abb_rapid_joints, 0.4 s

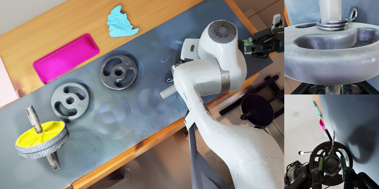R joints -67 47 31 -115 60 118 -38, 557 -429 72, 50 83 -26, -42 -3 -91, 38. L joints 110 -66 -135 -63 -50 115 -113, 557 -242 66, 0 -8 -100, 100 -1 0, 28. Camera 390 119 1005, 22 -14 -97, -53 -85 0
T_ROB_R: MoveAbsJ [-66.7,47.3,31.3,-114.9,59.8,117.9,-37.8], vmax, fine, tool0;
T_ROB_R: g_MoveTo 38.0;
T_ROB_L: MoveAbsJ [110.4,-66.1,-134.8,-63.1,-49.7,115.2,-112.6], vmax, fine, tool0;
T_ROB_L: g_MoveTo 28.1;

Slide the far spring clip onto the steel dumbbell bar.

T_ROB_R: MoveAbsJ [-69.4,43.5,34.5,-123.2,69.9,123.1,-43.0], vmax, fine, tool0;
T_ROB_R: g_MoveTo 0.0;
T_ROB_L: MoveAbsJ [110.4,-66.0,-134.7,-63.5,-50.0,115.6,-112.7], vmax, fine, tool0;
T_ROB_L: g_MoveTo 0.3;
